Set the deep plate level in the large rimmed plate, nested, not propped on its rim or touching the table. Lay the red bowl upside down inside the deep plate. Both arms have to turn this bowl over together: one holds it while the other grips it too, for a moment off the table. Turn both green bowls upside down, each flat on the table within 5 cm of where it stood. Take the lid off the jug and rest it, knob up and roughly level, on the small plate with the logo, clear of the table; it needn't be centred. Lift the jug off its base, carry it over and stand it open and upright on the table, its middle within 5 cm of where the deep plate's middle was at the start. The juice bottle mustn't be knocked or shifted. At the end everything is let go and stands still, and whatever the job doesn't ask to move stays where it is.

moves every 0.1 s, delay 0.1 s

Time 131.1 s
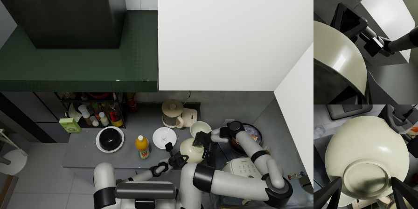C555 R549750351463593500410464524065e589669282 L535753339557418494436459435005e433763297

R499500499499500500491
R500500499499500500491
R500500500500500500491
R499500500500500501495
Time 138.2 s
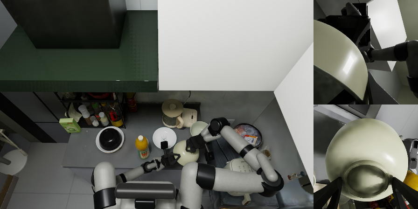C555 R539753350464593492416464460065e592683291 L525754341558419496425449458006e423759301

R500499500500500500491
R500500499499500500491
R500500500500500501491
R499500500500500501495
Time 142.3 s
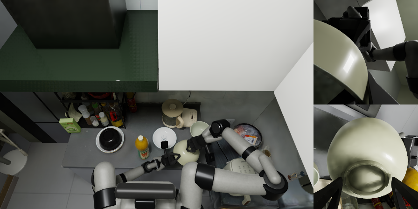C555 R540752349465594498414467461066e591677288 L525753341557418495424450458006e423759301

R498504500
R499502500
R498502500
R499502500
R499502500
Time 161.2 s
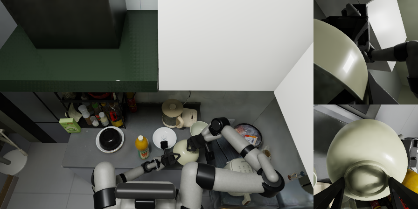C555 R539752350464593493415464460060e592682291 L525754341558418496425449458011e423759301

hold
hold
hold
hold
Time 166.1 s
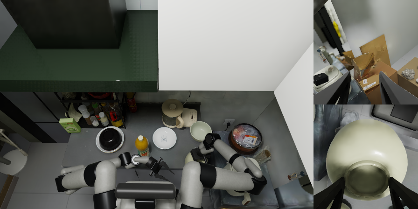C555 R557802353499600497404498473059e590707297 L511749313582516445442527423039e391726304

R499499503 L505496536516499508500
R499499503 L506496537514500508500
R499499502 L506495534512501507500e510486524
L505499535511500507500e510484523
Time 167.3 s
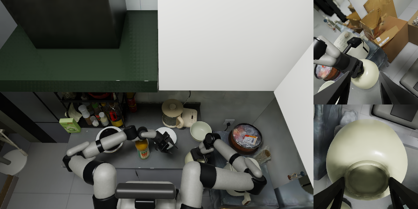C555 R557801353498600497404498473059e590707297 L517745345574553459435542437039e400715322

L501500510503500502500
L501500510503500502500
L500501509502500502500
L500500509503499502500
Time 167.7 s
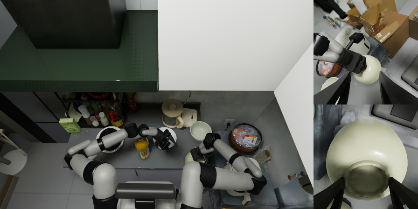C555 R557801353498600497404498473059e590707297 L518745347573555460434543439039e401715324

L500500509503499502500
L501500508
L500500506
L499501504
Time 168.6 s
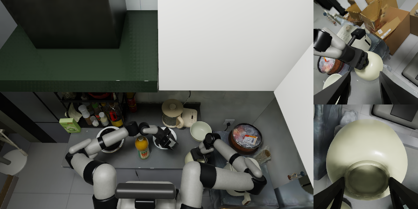C555 R557801353498600497404498473059e590707297 L518745350573557462434544439039e402715325

hold
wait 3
R502501503
R503501506
R503501507
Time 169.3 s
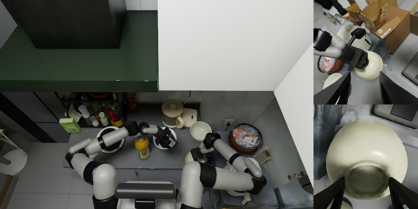C555 R558801355498600498404498473059e590708297 L518745350572558462434544439039e402715325

R500504502
R499506500
R499508499
R499509498
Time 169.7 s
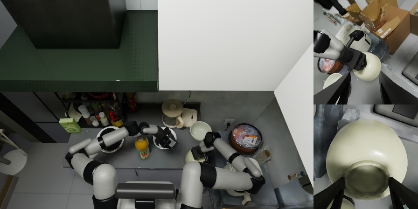C555 R558803356499600499404498473059e590710298 L518745350572558462434544439039e402715325

R499509497
R498509497
R500500500500500500500
R500500500
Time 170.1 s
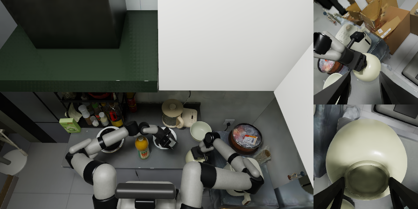C555 R558804357499600500404499473060e589711298 L518745350572558462434544439039e402715325

hold
hold
R499502498
R499502498
R499501498
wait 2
R500501499500500500514
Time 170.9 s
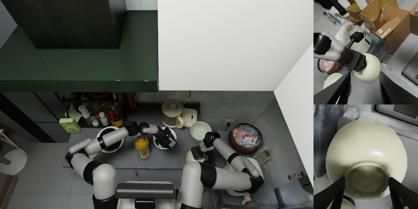C555 R559804357499600500404499473060e589711298 L518745350572558462434544439039e402715325

R500501499500500500513
R499501499500500500507
hold
hold
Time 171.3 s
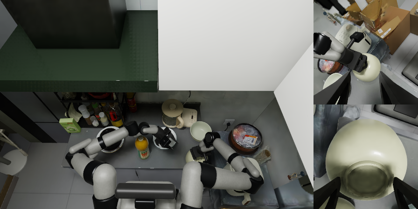C555 R559804357499600500404499473071e590710298 L518745350572558462434544439039e402715325

hold
R500489500
R501479500
R502468501
R506462501500501498500
R505466499500502499500
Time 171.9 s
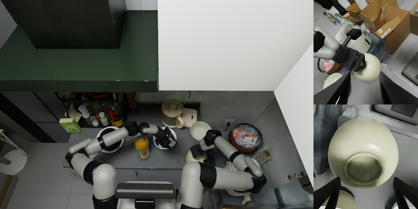C555 R558792357497600499403497474071e591702297 L518745350572558462434544439039e402715325

R506466498500504499500
R507465494498506499500
R508462496499506499500
R506460499500507500500
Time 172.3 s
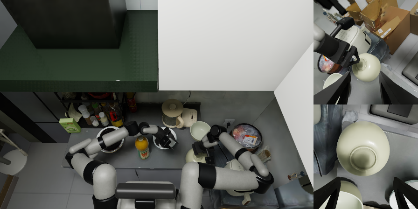C555 R559778356496600497402496482071e591691295 L518745350572558462434544439039e402715325

R504461498499508501500
R502462499499508502500
R501462500499508503500 L503505505502500502500
R502462501499509504500 L506509510505499503500
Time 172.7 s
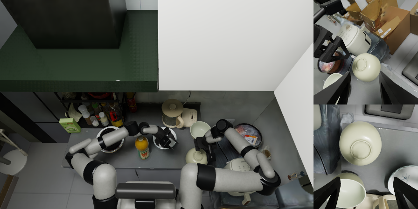C555 R557765355491600496401491492071e590682292 L518746351572559463433544440039e403715326

R501462502500509504500 L508511511505499503500
R499462502500509505500 L511515514507499504500
R498463502500509505500 L514521517508498506500
R499464502500510505500 L516521518509498506500
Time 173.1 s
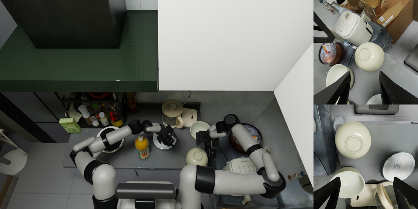C555 R555748356481598497402481506071e589674288 L522754360567569473431545443039e409716329

R498463502500510506500 L517520520510498505500
R498463503500510506500 L517522521510498505500
R497463503500509506500 L518522521510498505500
R497464503500509506500 L519522520510497505500
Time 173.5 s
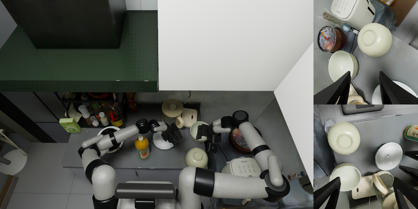C555 R552734357470595499406471519071e588669284 L528763370562578487429547448039e417718334

R497464503500510506500 L520521519510496505500
R497464503500510506500 L520522519510496506500
R500478502500506503500 L514512510506499503500
R503493501 L515511509505498502500
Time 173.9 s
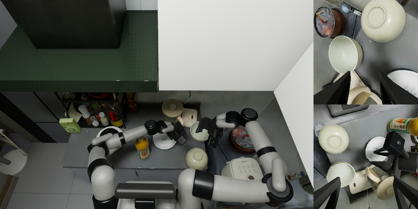C555 R550722358463593503411464527071e587666281 L534770377556583500429548450039e426720337

R503501500 L519518515508495504500
R503501500 L522524516509493505500
R503501500 L527521512507492503500
R503501500 L527519511506491502500
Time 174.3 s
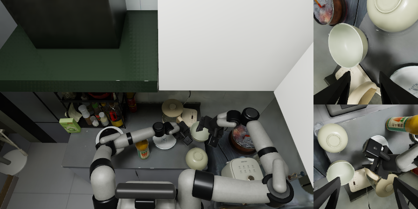C555 R551722358464593503411464527071e587666281 L541778384550585515431549447039e434722338

L525517506505492502500
L517510501503495501500
L515507501502496500500
L513509503502495500500
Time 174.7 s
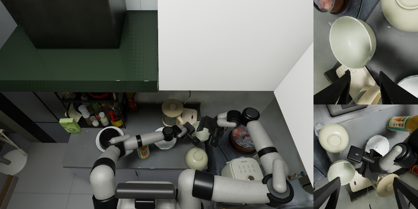C555 R551722358464593503411465527071e587666281 L547782388546586524435551443039e444725338

L512511500502495500500
L512508498502497500500
L509506500501498500500
L507505500501498500500
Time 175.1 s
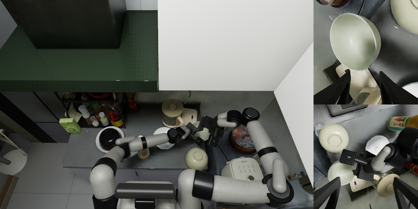C555 R551722358464593503411465528071e587666281 L551786389543586529438551440039e450726338

L506505500501498500500
L507505499501498500500
L507505499501498500500
L507505498501498500500
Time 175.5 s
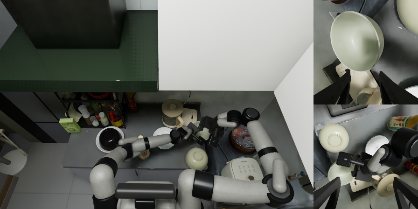C555 R551722358464593503411465528071e587666281 L553787390541586532440551439039e453727337

L504504498
L503503497
L501502498
L501502498
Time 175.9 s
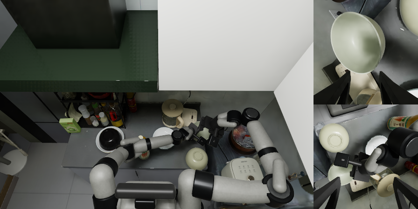C555 R551722358464593503411465528071e587666281 L554787390541585532441552438039e454727337

L501502498
L501502498
L501502498
hold
hold
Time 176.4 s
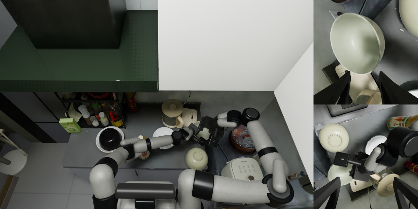C555 R551722358464593503411465528071e587666281 L554788390541585532441552438039e455728337

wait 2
L503515500
L505529500500501499500
L504527498
L505522499
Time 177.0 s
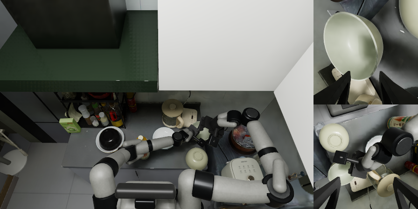C555 R551722358464593503411465528071e587666281 L554798390541585532441552438039e458730335

L509518502
L508518500
L505515501
L505509502
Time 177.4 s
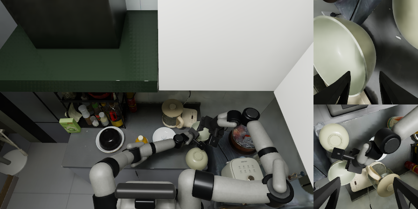C555 R551722358464593503411465528071e587666281 L556806390541585532440552439039e463732333

L505507502
L504505502
L503505502
L503504502
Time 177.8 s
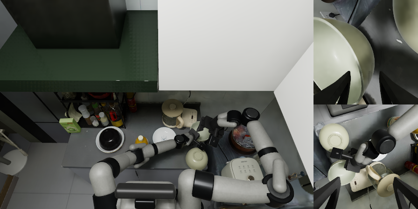C555 R551722358464593503411465528071e587666281 L557809391541585532440552439039e466732332

L503504502
L503504501
L503504501
L502502501
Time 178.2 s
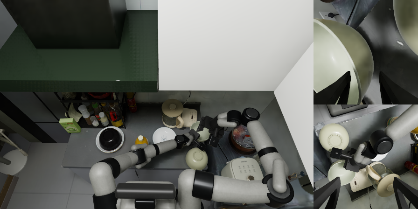C555 R551722358464593503411465528071e587666281 L558811391541585532440552439039e468732332

hold
L502499501
L501499501500500499460
L500499500500500500460
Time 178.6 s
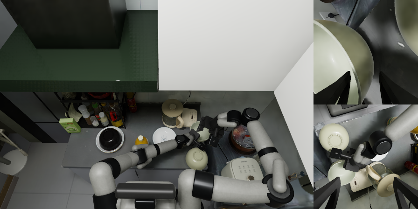C555 R551722358464593503411465528071e587666281 L558811391542585532440552439024e469732332

L500500500500501500476
hold
hold
hold
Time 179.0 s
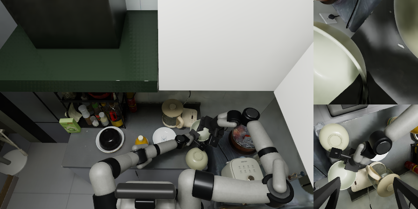C555 R551722358464593503411465528071e587666281 L559811391542585532440552439004e468732332

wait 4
L501487496
L501474491499499500496
L502457486499499498496
L502447484500500497496
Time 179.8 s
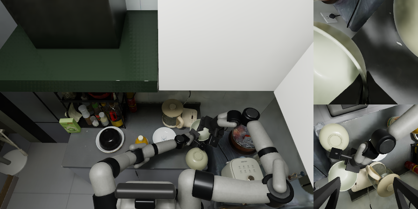C555 R551722358464593503411465528071e587666281 L559798387544584532442553438004e460732333

L499453476498500491496
L496465469496500485496
L490481466495499483496
L491486466495499483496
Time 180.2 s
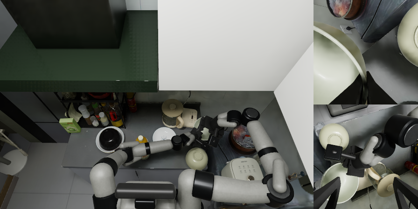C555 R551722358464593503411465528071e587666281 L559782376561574528454562436004e447735332

L494486464494500482496
L496484465494500481496e472525477
L497492478496500489496e484517484
L498492479496500489496
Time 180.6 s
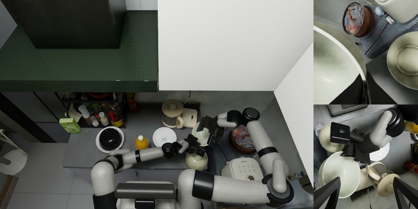C555 R551722358464593503411465528071e587666281 L557778364575562523467565432004e436743326

L498483474497500484496
L499480465494501480496
L496486466493500481496
L495487470492500481496
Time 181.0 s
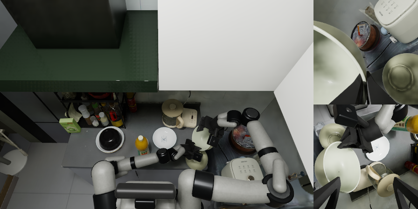C555 R551722358464593503411465528071e587666281 L556771353589542519484567428004e429749318

L496484472491501481496
L496484477491502482496
L496484478490502482496
L495484482489503483496
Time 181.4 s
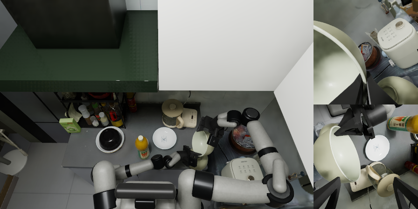C555 R551722358464593503411465528071e587666281 L555766345596524513496561421004e425753310

L494484483488504483496
L494485488488504484496
L494486490488504485496
L494489493487505486496
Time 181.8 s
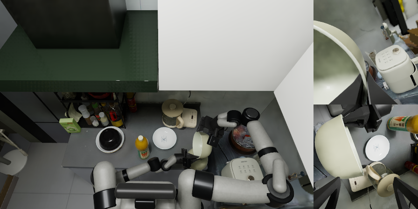C555 R551722358464593503411465528071e587666281 L552757339600499504504545411004e423756304

L493491495486506487496
L493495497486508488496
L494494499486508488496
L494494503485508489496
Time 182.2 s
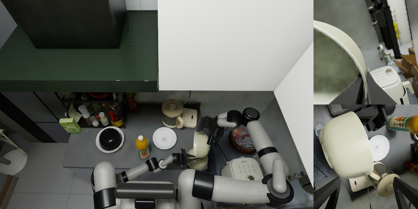C555 R551722358464593503411465528071e587666281 L549756339599485497501528404004e423758301

L495491504485509489496
L495489505486509489496
L494490506486509489496
L494491505486509488496
